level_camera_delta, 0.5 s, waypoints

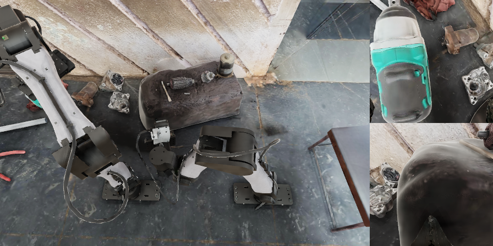R -107 722 387, -23 4 97, 97 7 23, 0. L -390 518 412, -35 88 32, 61 -4 79, 93. Camera 842, -1 88 47, 100 1 0

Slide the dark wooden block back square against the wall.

R490504538501501498500 L472508484496474504501
